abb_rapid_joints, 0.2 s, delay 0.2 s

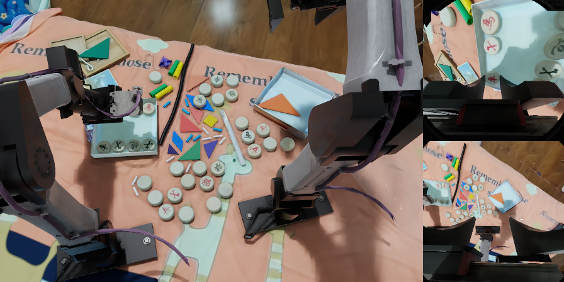R joints -11 86 111 -88 -4 -9, 276 -253 319, 45 -2 -89, -2 -100 1, 87. L joints -1 96 51 -24 21 100, 356 173 39, 32 -37 -87, -90 17 -41, 36. Camera -123 4 716, 43 -11 -90, -24 -97 0
T_ROB_R: MoveAbsJ [-11.4,86.4,111.2,-88.0,-4.3,-9.5], vmax, fine, tool0;
T_ROB_R: g_MoveTo 87.0;
T_ROB_L: MoveAbsJ [-0.7,96.3,51.2,-24.4,21.3,100.2], vmax, fine, tool0;
T_ROB_L: g_MoveTo 35.8;

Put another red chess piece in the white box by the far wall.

T_ROB_L: MoveAbsJ [-0.8,96.3,51.2,-24.4,21.3,100.2], vmax, fine, tool0;
T_ROB_L: g_MoveTo 49.2;
